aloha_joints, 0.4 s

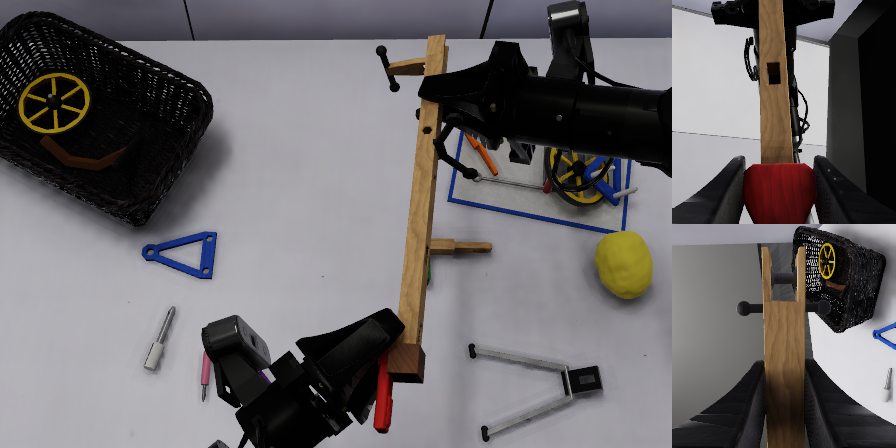R joints 9 105 -85 77 63 -7, 426 -72 310, 34 89 -31, -11 -29 -95, 18. L joints -73 74 -25 -24 -56 -81, 202 -23 323, 60 -78 16, 6 25 97, 35. Camera 28 14 931, 40 0 -92, 1 -100 0
[-1.266, 1.295, -0.442, -0.422, -0.974, -1.410, 0.35, 0.149, 1.829, -1.481, 1.335, 1.093, -0.126, 0.18]

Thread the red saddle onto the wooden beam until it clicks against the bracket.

[-1.266, 1.292, -0.450, -0.427, -0.958, -1.404, 0.00, 0.152, 1.827, -1.480, 1.335, 1.103, -0.125, 0.00]
